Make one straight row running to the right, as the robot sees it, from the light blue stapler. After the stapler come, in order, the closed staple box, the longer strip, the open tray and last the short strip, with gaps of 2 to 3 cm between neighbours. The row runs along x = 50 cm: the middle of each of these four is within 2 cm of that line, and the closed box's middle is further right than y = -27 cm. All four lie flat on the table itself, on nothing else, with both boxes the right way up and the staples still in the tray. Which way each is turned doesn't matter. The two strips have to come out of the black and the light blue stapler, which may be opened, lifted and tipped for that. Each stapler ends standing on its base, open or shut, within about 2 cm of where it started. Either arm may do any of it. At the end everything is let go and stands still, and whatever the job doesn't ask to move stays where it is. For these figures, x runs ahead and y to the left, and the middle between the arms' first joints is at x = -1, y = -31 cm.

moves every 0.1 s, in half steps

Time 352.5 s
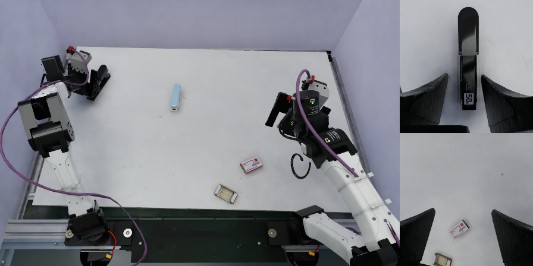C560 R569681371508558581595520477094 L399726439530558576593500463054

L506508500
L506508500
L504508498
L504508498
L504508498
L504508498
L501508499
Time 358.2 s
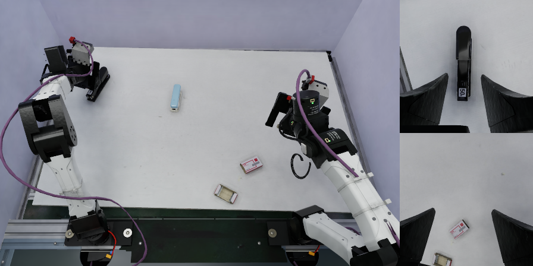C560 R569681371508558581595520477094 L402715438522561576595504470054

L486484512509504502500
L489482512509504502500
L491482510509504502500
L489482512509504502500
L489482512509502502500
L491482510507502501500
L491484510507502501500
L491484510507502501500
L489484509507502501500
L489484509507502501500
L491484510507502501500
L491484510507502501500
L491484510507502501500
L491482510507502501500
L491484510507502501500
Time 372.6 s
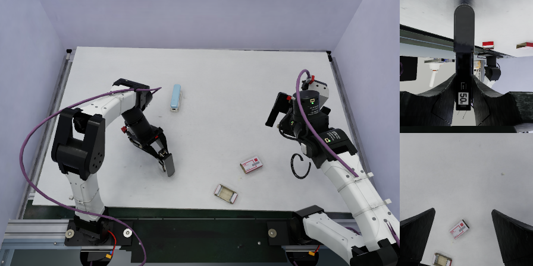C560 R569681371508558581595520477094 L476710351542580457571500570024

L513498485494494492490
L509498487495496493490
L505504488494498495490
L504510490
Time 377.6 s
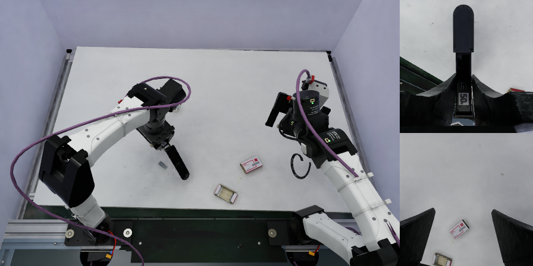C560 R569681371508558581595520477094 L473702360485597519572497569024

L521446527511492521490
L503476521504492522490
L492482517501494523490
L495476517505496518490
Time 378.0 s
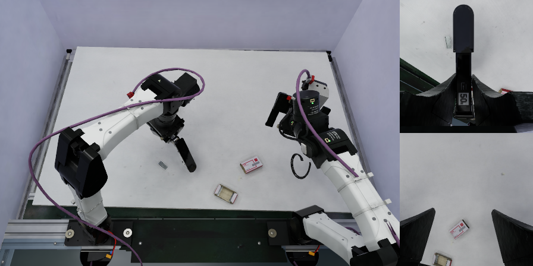C560 R569681371508558581595520477094 L479697365480595523570498571024

L497472516506498514490
L496474513506500514490
L495476512504500514490
L495476512504500514490
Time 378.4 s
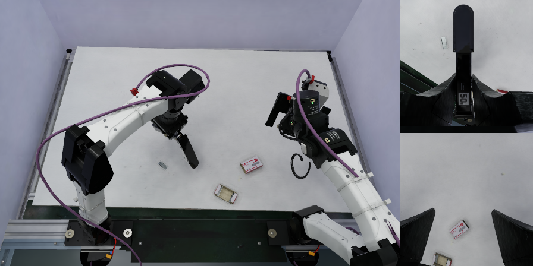C560 R569681371508558581595520477094 L482696367478595524570498572024

L495478512504500514490
L490480508505500512490
L486480504503500511490
L483482501503500511490
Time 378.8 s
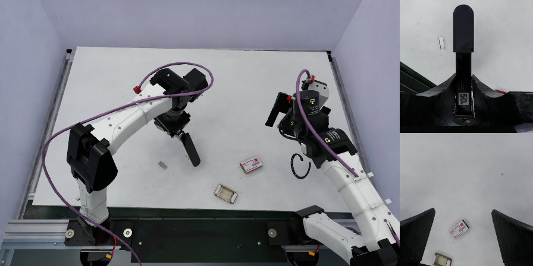C560 R569681371508558581595520477094 L483695368477594525570498572024

L483482501503500511490
L485482502503500511490
L485482502502500510490
L485482502502500510490
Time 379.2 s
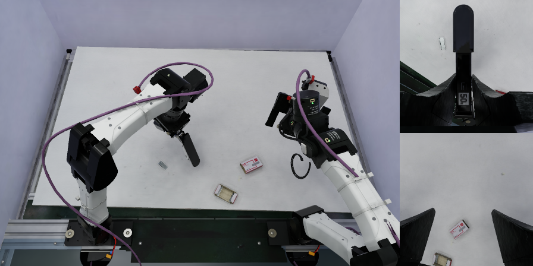C560 R569681371508558581595520477094 L483695368476594525569499572024

L485482502502502510490
L485482502502502510490
L485482502502502510490
L486482501503502508490
L486482501503502508490
L486482501502502510490
L485482502502502510490
L485482502502502510490
L485484502503502508490
L486484501502502510490
L486484501502502510490
L486484501502502510490
L485484502502502510490
L485484502502502510490
L486486501503502508490
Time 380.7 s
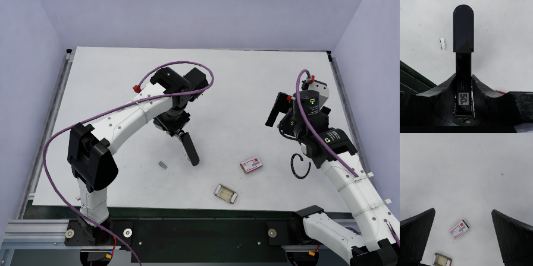C560 R569681371508558581595520477094 L482695369476594525569499572024

L489488501502502507490
L489488501502502507490
L489488501502502507490
L469486523509508508490
L450482546518516510490
L434480567525524511490
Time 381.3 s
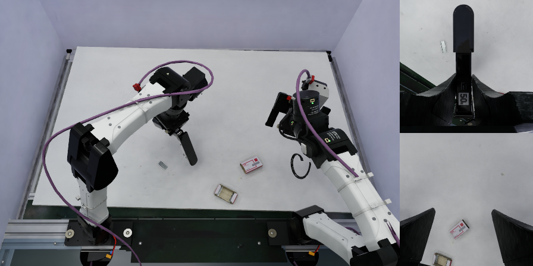C560 R569681371508558581595520477094 L480695371475593527572499570024

L438480557520520510490
L434470561525524509490
L437462564529528507490
L429464573532532510490
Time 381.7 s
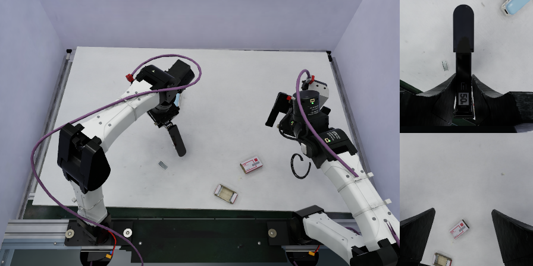C560 R569681371508558581595520477094 L472695379476590536578496563024

L441466560527524508490
L443464567529526510490
L446466569530528508490
L433468577532532510490
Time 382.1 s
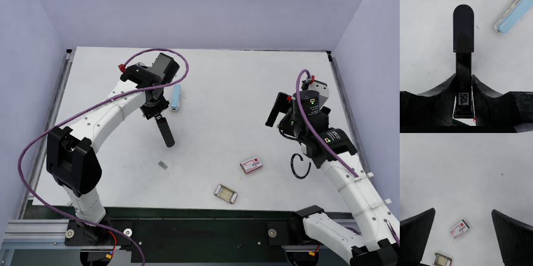C560 R569681371508558581595520477094 L464694387478586546584493553024

L445466564529524507490
L450460568530526506490
L457458572533530503490
L447460579534534504490
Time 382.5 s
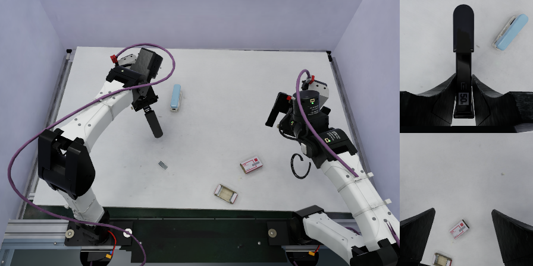C560 R569681371508558581595520477094 L457693395480581555589492545024

L455462565530526503490
L458454570533528503490
L464452573536532502490
L455450583538534502490
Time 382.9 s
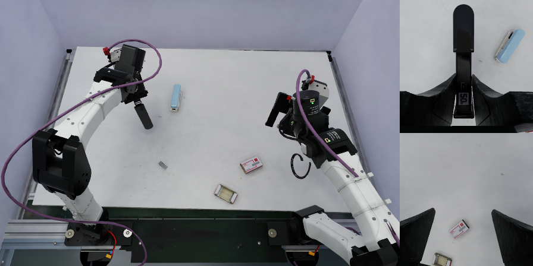C560 R569681371508558581595520477094 L449693404485576563594490534024

L458452567536526502490
L460446571537528504490
L464446575540532504490
L455444586540536504490
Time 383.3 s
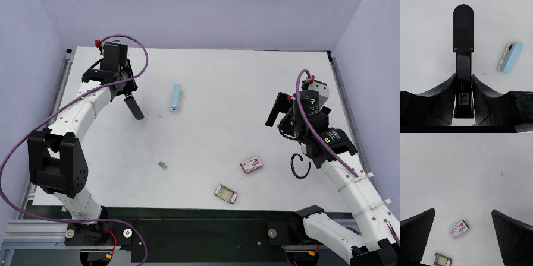C560 R569681371508558581595520477094 L441692412492570571597488523024

L460450571536526502490
L460454577536528505490
L466464582536532505490
L459468593537536507490
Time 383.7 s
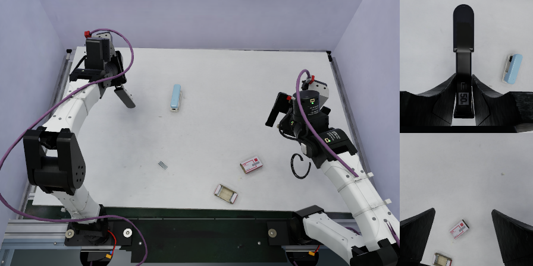C560 R569681371508558581595520477094 L434689420499562579598487512024

L461470576533528505490
L460458580537528507490
L465444587543534506490
L457438599547538507490
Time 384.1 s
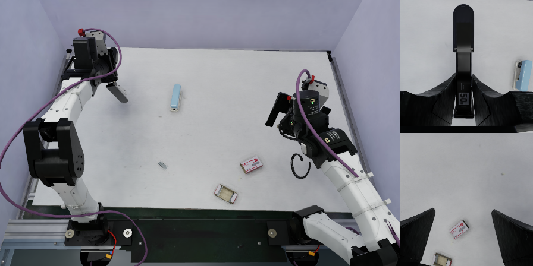C560 R569681371508558581595520477094 L427693428506557582599487502024

L462438584543530506490
L459428587544530508490
L465420590549534509490
L459416603553538510490
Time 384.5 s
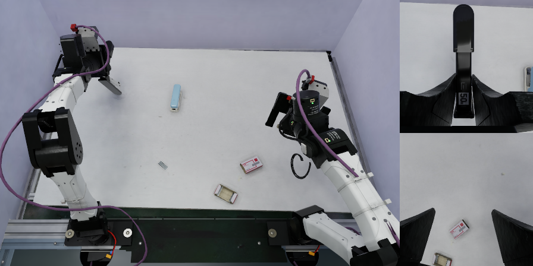C560 R569681371508558581595520477094 L420693437515550585599487490024

L443426605553538510490
L439438601553538510490
L443440596552538511490
L467436573546532512490
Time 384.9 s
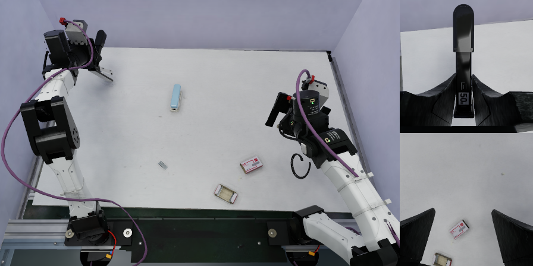C560 R569681371508558581595520477094 L409695450524539589597490478024

L480452558543530512490
L488470546542526511490
L487488526532522513490
L478508504521516513490
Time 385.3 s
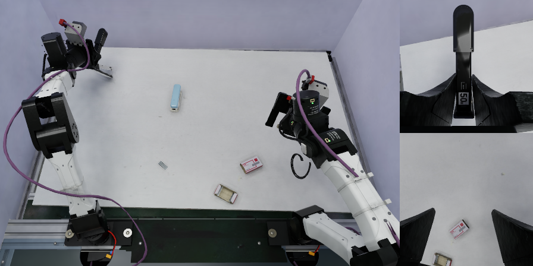C560 R569681371508558581595520477094 L408698454532532589595493469024

L472520475507512517490
L471542455495510517490
L467566444485506516490
L471576439480504517490
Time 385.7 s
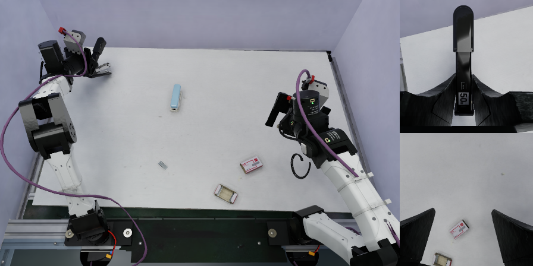C560 R569681371508558581595520477094 L404705450533536587594496466024

L477568445480506517490
L481554453484506518490
L483530468491506513490
L483530474492504512490
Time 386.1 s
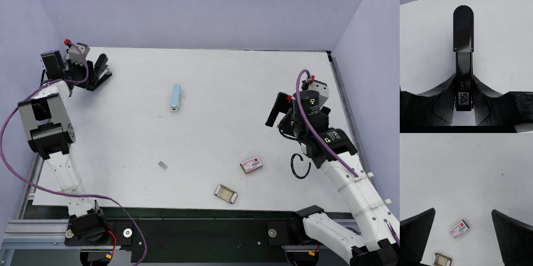C560 R569681371508558581595520477094 L402717442532549581594496465024

L483528480493502510490
L484532482493502510490
L484528485495502509490
L484530488493502507490
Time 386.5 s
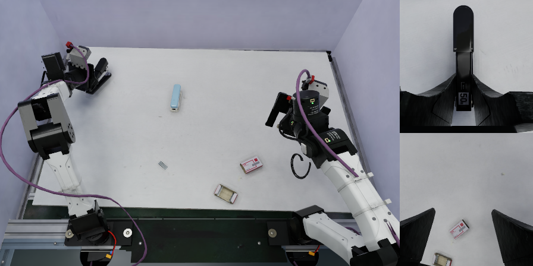C560 R569681371508558581595520477094 L402720441531553579594498465024

L485532489495502506490
L485534489495502506490
L487532491495502506490
L488526492496502504490
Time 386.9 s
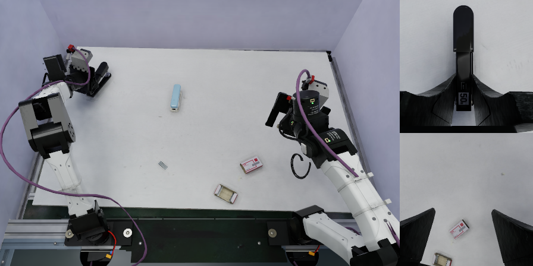C560 R569681371508558581595520477094 L401723439530556577593498465024

L487526494496502504490
L487524494496502504490
L488518495
L489510498
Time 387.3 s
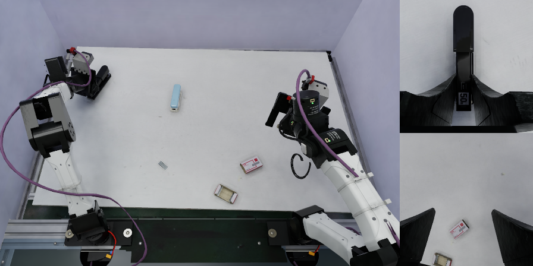C560 R569681371508558581595520477094 L401727438530559575594498465024

L489502501
L490500502
L490500502
L490500502
L490500502
L490500502
L490500502
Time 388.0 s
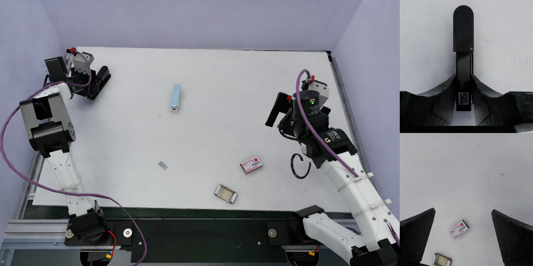C560 R569681371508558581595520477094 L401727438530559575593498464024

L490500502
L493500502
L496500502
hold
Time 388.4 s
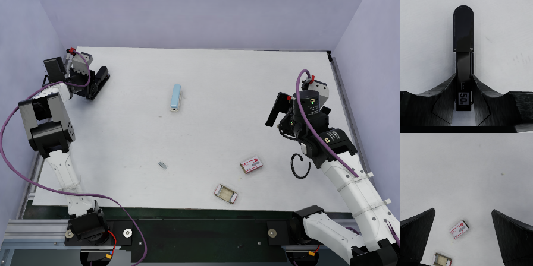C560 R569681371508558581595520477094 L400727438530559575593499464024

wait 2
R529510504496498496500 L500502500
R557518506490496491500 L499504499
R581528509484494488500 L498506496499500499490
R557526506485490489500 L498506496
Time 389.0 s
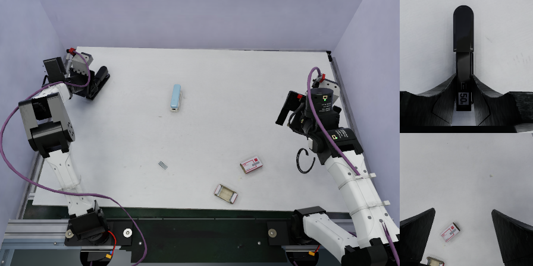C560 R579682372513561578595516472094 L400727438530559575593499464024

R520522502490486493500 L498506496499500499520
R493512499494484497500 L500506497499500499520
R486506498497488500500 L500506497499500499519
R489506498497492500500 L503502497
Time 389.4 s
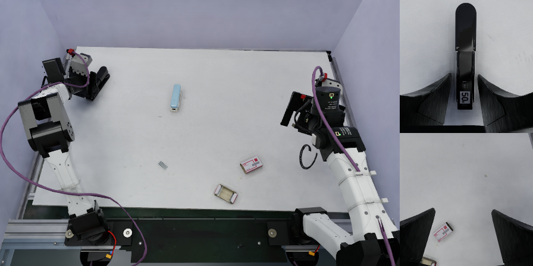C560 R581683373512562577596513475094 L399728438530559575593499464043

R491506498497494500500 L504500498
R493506499 L506498500
R493506499 L506498500
R521516500493494496500 L507474501504502501500
R550524505488492492500 L506448503510502504500
R574532508482490490500 L506424505514502505500
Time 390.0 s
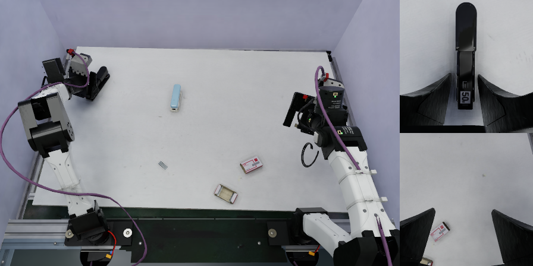C560 R585685373513565575596511475094 L399728438530559575593499464043

R557528506485490492500 L506424505514502505500
R550524507487484491500 L505400507519502506500
R550518510488480489500 L506382508523502507500
R567520512487482488500 L506368508525502509500
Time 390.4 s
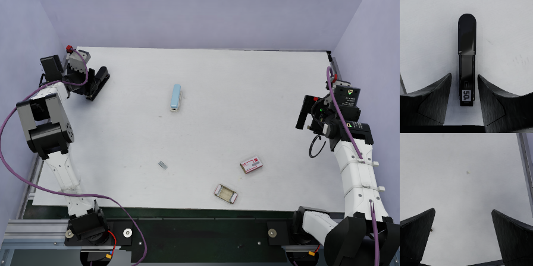C560 R596691373514571569597504475094 L398722439529556578593502464043

R556510513490486491500 L506384505522502509500
R525494514498486493500 L535404500519500503517
R498480514506486497500 L565426494516496501517
R492478512507488498500 L579440490514496499512
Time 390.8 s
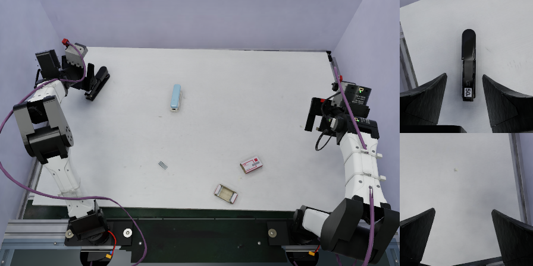C560 R603694373515574565597500477094 L400713438527552581594506465059

R492478512506490500500 L599448489514494496500
R493478510507492501500 L605446495515492495500
R493478510507494501500 L603448493515488495500
R493480510507494501500 L571448496515488495500
